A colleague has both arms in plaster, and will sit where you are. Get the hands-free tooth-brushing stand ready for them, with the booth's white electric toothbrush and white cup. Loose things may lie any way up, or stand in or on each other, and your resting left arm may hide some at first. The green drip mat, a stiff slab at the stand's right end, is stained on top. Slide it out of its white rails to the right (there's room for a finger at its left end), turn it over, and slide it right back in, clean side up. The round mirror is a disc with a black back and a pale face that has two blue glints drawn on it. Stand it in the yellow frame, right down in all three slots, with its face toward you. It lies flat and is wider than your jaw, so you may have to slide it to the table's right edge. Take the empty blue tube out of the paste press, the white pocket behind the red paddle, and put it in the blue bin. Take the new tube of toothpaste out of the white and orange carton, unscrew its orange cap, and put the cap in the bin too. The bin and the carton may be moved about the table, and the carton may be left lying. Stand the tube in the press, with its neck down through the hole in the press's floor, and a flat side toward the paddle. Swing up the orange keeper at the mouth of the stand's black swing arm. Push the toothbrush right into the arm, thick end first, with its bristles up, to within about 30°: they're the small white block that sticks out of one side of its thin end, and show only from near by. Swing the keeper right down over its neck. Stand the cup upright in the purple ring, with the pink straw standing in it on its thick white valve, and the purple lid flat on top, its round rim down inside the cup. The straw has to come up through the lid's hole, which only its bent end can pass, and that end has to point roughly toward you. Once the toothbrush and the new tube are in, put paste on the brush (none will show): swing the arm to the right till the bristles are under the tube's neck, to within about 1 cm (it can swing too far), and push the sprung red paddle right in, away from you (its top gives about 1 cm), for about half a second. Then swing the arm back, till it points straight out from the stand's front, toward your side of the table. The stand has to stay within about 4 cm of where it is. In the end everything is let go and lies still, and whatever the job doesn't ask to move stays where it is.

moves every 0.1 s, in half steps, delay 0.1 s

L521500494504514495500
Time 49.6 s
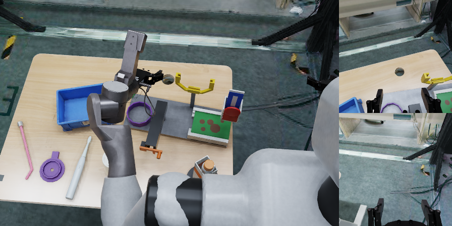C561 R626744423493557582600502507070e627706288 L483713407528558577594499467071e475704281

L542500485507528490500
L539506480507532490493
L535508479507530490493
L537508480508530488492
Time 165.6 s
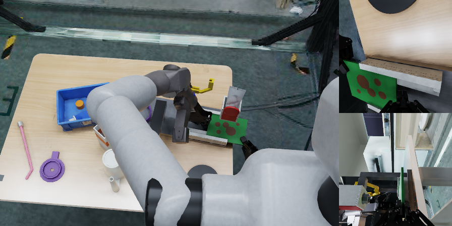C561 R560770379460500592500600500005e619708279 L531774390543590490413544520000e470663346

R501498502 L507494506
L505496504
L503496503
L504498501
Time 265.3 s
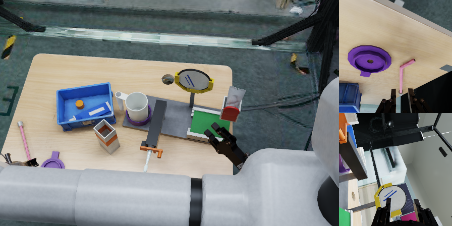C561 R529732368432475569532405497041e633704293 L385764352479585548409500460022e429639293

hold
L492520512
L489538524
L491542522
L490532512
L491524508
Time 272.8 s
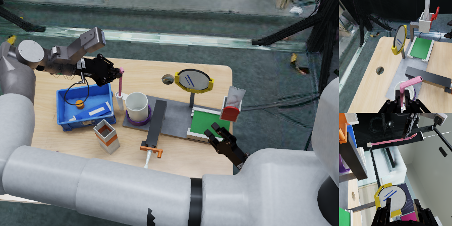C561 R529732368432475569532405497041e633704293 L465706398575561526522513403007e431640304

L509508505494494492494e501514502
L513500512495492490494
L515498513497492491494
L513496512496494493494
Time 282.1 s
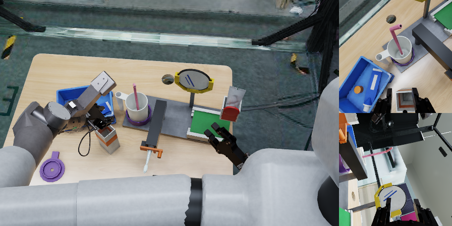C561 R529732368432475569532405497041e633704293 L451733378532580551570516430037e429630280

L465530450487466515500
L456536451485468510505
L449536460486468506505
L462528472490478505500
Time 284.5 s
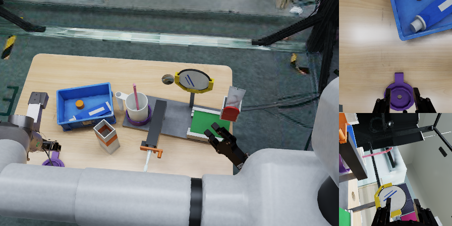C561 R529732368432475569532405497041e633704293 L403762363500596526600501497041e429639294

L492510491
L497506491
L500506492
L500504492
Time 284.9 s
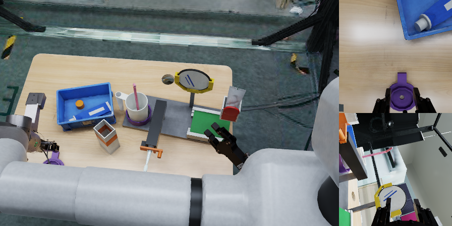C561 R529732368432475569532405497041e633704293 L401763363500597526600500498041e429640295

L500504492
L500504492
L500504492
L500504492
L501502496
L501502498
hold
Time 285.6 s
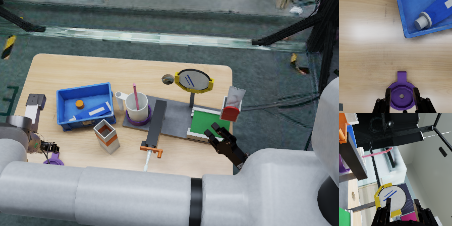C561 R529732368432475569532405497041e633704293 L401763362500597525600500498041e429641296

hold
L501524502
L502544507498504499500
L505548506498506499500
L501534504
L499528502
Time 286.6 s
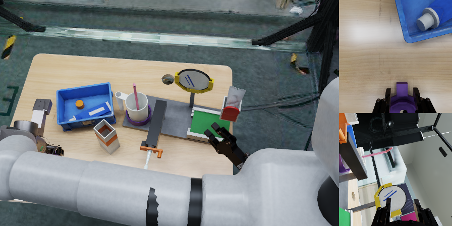C561 R529732368432475569532405497041e633704293 L402774365501597525600500496041e431648304

L499514502
L502514501
L502514501
L501510498
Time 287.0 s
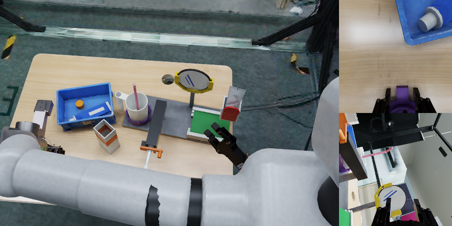C561 R529732368432475569532405497041e633704293 L402777365501597525600500496041e432650305

L498504499500502500460
L500502500500502500460
L501500498499500502473
L501500498499500502480
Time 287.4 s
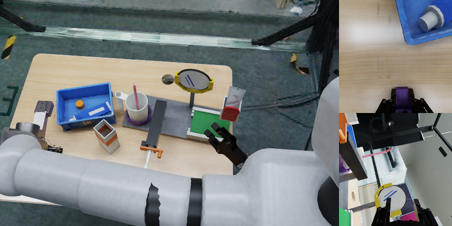C561 R529732368432475569532405497041e633704293 L402778365501597525600500496022e432651306

L500500500498500499480
L500500500498500499480
hold
hold
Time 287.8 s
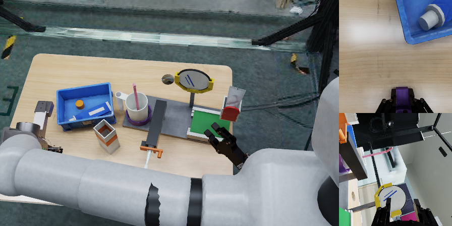C561 R529732368432475569532405497041e633704293 L402778365501597524600500496022e432651306

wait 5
L502480499
L502458499500502500490
L504426501502506499490
L509406505504510499490
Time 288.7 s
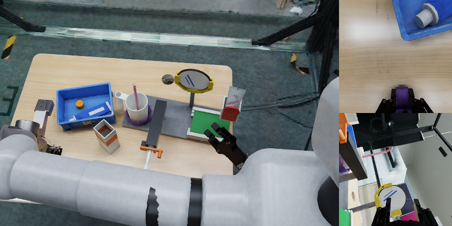C561 R529732368432475569532405497041e633704293 L402773363501597523600500494022e431647302

L514394508504512499490
L518394510505512497490
L512434514505506497490
L504474514
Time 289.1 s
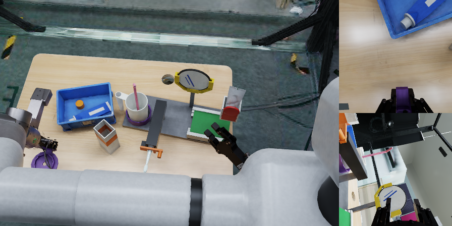C561 R529732368432475569532405497041e633704293 L404757362503597522599500486022e428637292

L502494509
L500494508
L500494508
L500494508
L500494508
L500494508
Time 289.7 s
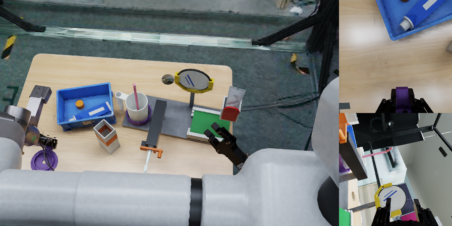C561 R529732368432475569532405497041e633704293 L405754363504597523599500485022e428636290

L501496504
hold
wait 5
L525486505
L552474509500504500490
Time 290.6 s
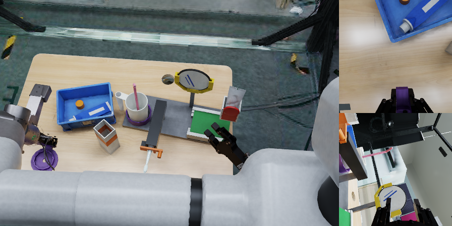C561 R529732368432475569532405497041e633704293 L405753363503597524599500485022e428636290

L571466515502506499490
L545478511
L545480509501504498490
L556476508501504498490
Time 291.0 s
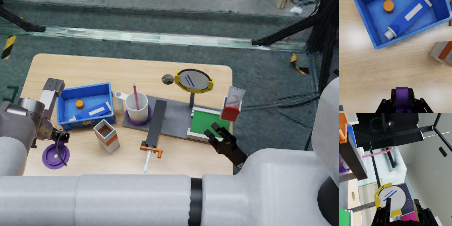C561 R529732368432475569532405497041e633704293 L416748365504597524599500483022e428634286

L571470515503506497490
L543482509
L543484511
L555480510500504500490
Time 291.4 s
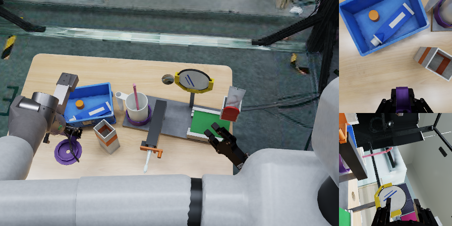C561 R529732368432475569532405497041e633704293 L426744367506597525598499480022e428633284

L575474516503508497490
L547484510503506497490
L545486509501506498490
L557482511501506498490
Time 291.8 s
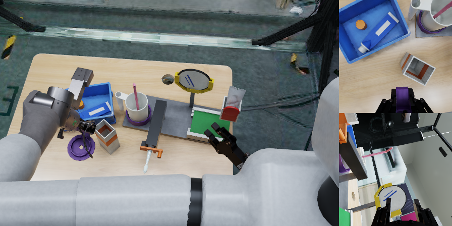C561 R529732368432475569532405497041e633704293 L437740369507597525597498477022e428633284

L574478518503508497490
L547488512502506499490
L549490512502506499490
L561488514503508497490
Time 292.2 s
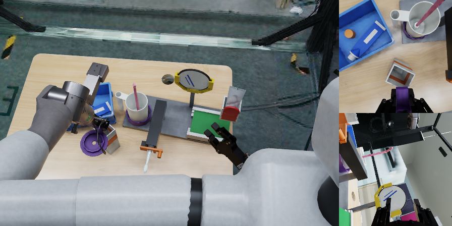C561 R529732368432475569532405497041e633704293 L447737371509596526596498474022e428634285

L578486517504510495490
L547492510501506498490
L549492510501508498490
L561490514503510497490
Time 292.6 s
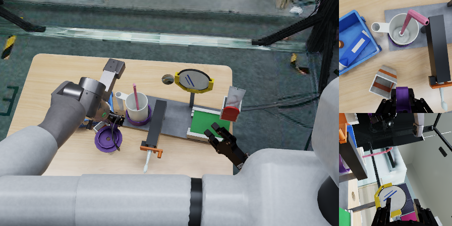C561 R529732368432475569532405497041e633704293 L459735373512596526595496469022e428635288

L578490517504512495490
L547494510503506497490
R498502499502500492500 L549496512503508497490
R498506501503500482500 L560496516503510497490
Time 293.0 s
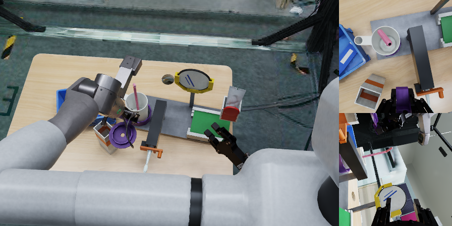C561 R529732368432476569531405497041e634704293 L470733376516595528593495464022e428637292

R498504501505500476500 L578494517504512495490
R499498502504500487500 L549496510503508497490
R498498499503498488500 L549498512503508497490
R498504499506498481500 L560500516503510497490
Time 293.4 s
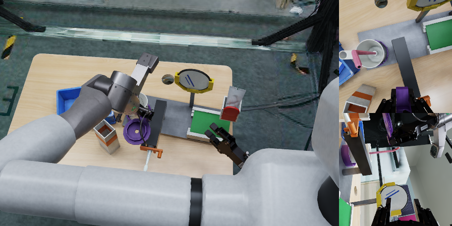C561 R528733368429483569518402495041e637703294 L481733378520594528591494458022e429639297

R499504502507498477500 L578500519504514495490
R499500502504498487500 L549500512503508497490
R498498501503500488495 L549502512504508495490e506524521
R498504501504500480495 L560504516504512495490e510532528
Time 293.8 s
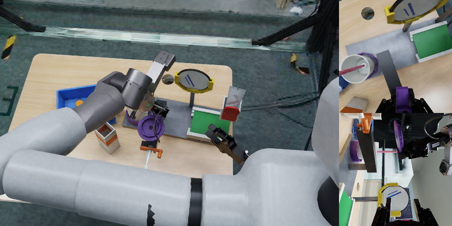C561 R528734369427490568506400492041e640702296 L492733382524593529587493452022e431642304

R496502499506498479500 L576510512504514495490
R499498502504498487500 L546508507501508496490
R498500501504498487500 L547508510502510494490
R498502501506500481500 L558510517506512495490
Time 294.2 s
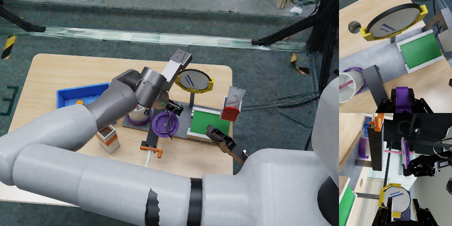C561 R528736369426498567493401489037e643700298 L503733384529591530583491445022e433647310

R498502501506500479500 L571512515504514495490
R498498501504498487500 L546512507501510496490
R499498502503498490500 L536512504501508496490
R499502502503500488500 L532514503501506496490
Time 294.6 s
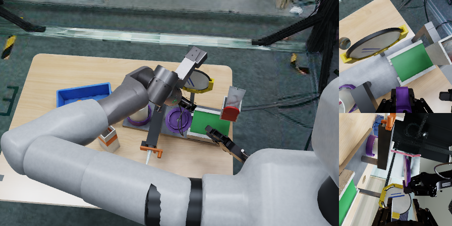C561 R528736369426505567481403487037e645698300 L514734388534589531578491438022e436651315

R498500499503500490500 L534516500499508498490
R498498499502498492500 L528516498498506499490
R499500502502498492500 L521514498501504498490
R499500502502500494500 L517512499501504498490
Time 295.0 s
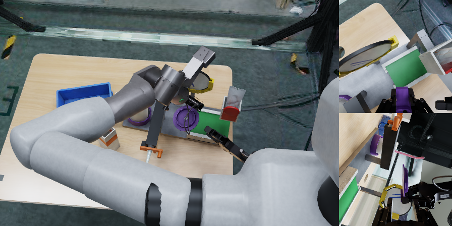C561 R527737369426509567475404485037e646698301 L520735390537587531576490435022e438653319

R500498500501500496500 L514514496
R498498499501500496500 L516512496498504499490
R499498502502500494500 L514512496
R498498499 L514512496500504500490
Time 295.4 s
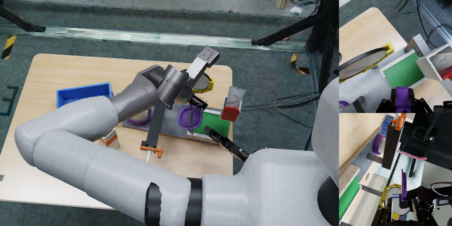C561 R528737369427511567472405485037e646697302 L523736391539587531574490434022e439654320

R500498500 L510510495
L502510492
L500510492
L500510494
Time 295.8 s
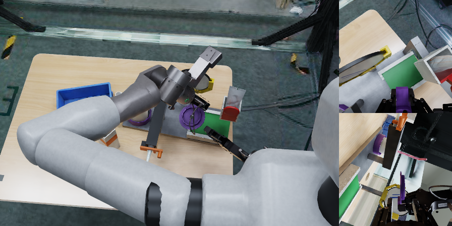C561 R527737369427512567470406484037e646697303 L525736391540586531573491433022e440655321

L500510494
L500510492
L500508492
L500508492
L500510492
L500510492
L500508492
L500508492
L500510492
L500508492
R487500515504500501500 L500508492
R477500527506500502500 L500510492
R477498529505500504500 L500508492
R481498523 L500508492
R484502518 L500510492
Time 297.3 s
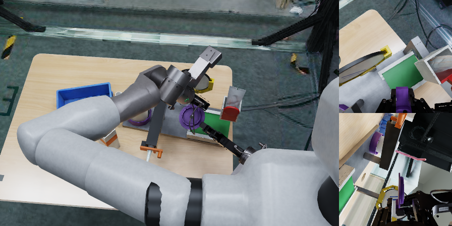C561 R524737373426509567472406481037e642698304 L525736391540586531573491433022e440655321

R485500514 L500508492
R487500515 L500508492
R488500513 L500510492
R488500513 L500508492
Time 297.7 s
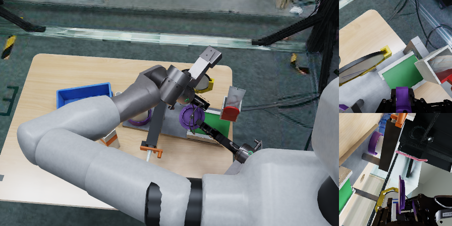C561 R521738375426509567472406481037e639698306 L525736391540586531573491433022e440655321

R488500511 L500508492
R491500510 L500510492
R496500505502500501463 L500508492
R499498504502500501463 L500508492
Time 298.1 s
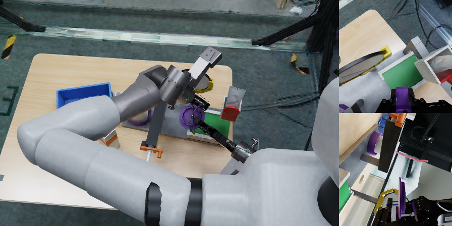C561 R519738377426509567472406481037e637699307 L525736391540586531573491433022e440655321

R499500502500502500477 L500510492
R499498502500500500490 L500510494
R498498501500500500490 L498510491
R498498501500500500490 L498510491
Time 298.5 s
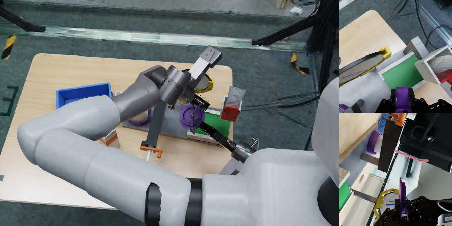C561 R520738377427508567472406480011e636699307 L525736391540586531573491433022e440655321

L500510492
L500510492
L498510491
L498510491
L500510492
L501510490
L501508490
L500508492
L500510492
L500510492
L501508490
L501508490
L500510492
L501510490496502501518
L501508490496502501518
L500508492498502501515
R504504501 L500508494
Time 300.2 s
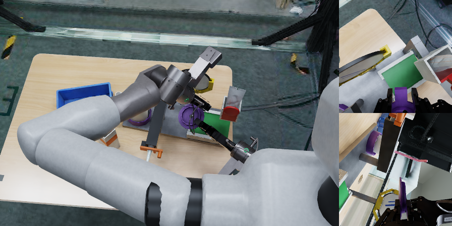C561 R519737377426508567472406480011e636699307 L525736391540587530573490432036e440655321

R504504501 L500508494
R504504501 L500508492
R502504501 L500508492
R502504501 L488482484
R502504501 L478456475
R504504501 L471438477
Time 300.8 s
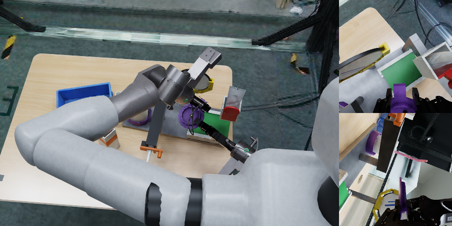C561 R519737377426508567472406480011e636699307 L523734389539587529573490432038e439653320

R504504501 L484458489
R504504501 L475476480506498493500
R502504501 L460484459509498490500
R502504501 L450490452509498492500
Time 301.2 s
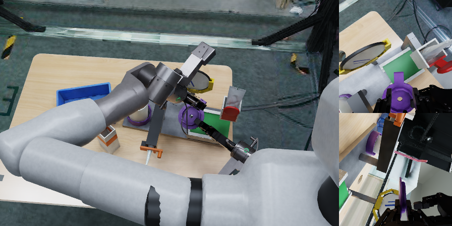C561 R519737377426508567472406480011e636699307 L520726386541585531573490432038e435648313

R502502501477504520490 L456512445507500490500
R502502501455506541490 L453532440510498488500
R501504496452506542490 L452540438507498490500
R501504496471504527490 L469532449502498492500
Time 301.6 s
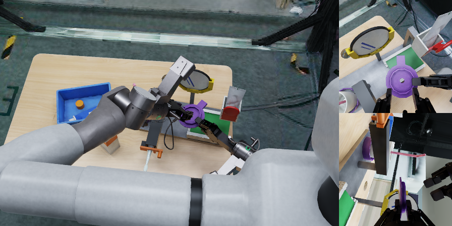C561 R519737378427508567489401500011e636700304 L509725377548577542572492432038e429639296

R499502496477502522490 L475528459502498494500
R499502498472502523490 L478524462504500493500
R501502498475504522490 L475526463502500494500
R499500498480504519490 L478524468501498496500
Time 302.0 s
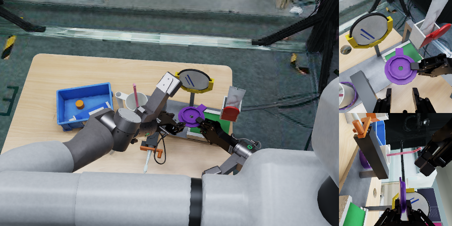C561 R519738378427508567507402520011e635702301 L505728371552572546572491431038e428634289

R497502495485502514490 L483520474501498496500
R499502498488500511490 L486518477
R501504498489500509490 L487516480499500498500
R501502498489502509490 L489514480501500498500
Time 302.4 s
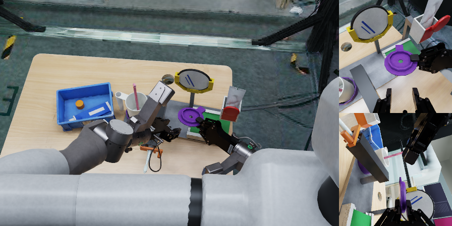C561 R519737378426508567517406529011e634702299 L502730368554569548572491432038e428632286

R501502496489502509490 L487516480501498498500
R499502496488502511490 L487516480
R499500498492500506490 L490514485
R499502498463504533490 L495510488
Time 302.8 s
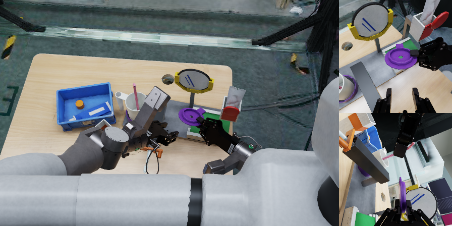C561 R520737378427508568523409535011e634703298 L500731366555567550573491432038e428631285

R499502498434508562490 L498508491
R499504496423508569490 L498508491
R501506496423508571490 L500508492
R502502499423510571490e468516445 L500508492
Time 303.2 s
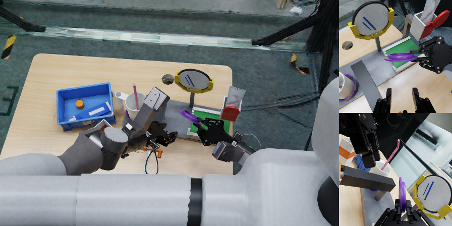C561 R519737378426508567556452567011e631705291 L500732366554568550573491432038e428631285

R499504496423510569490e465514444 L498508491
R501502496423510571490 L498508491
R499500496423510571490 L500508492
R501500498423510571490 L501508490
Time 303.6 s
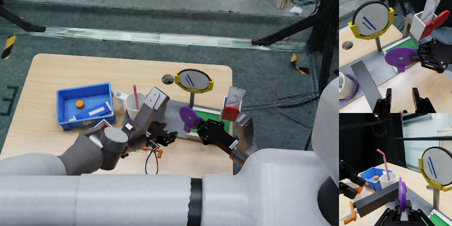C561 R519737378426508567567518572011e625707283 L499732366554568550573491432038e428631285

R497498495425508571490 L501508490
R499498498425510571490 L500508492
R501498498423510571490 L500508492
R501498498456506541490 L500508492
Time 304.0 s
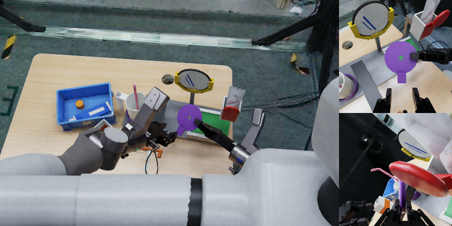C561 R519738378426509567544582537011e618708275 L499732366554568550573491432038e428631285

R501496498490502512490e501500498 L500508492
Re509500505 L500508492
L500508492
L500504494
